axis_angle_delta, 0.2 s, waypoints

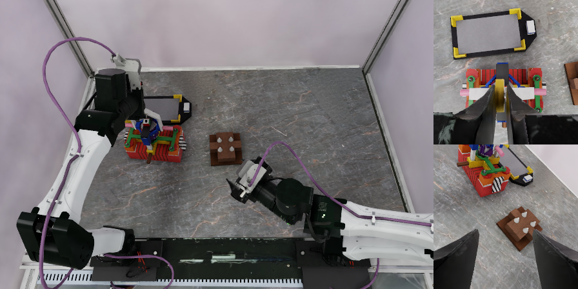R 164 -21 240, 67 73 -13, 73 -60 33, 60. L 370 253 261, 82 -8 -56, -10 -99 -1, 9. Camera -172 6 956, 50 3 -86, 1 -100 -3

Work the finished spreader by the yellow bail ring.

right position: 0.0 0.0 0.0; gripper: 6.0
left position: 0.6 -0.1 1.2; rotation: -0.16 -0.99 0.00 2.9; gripper: 0.0
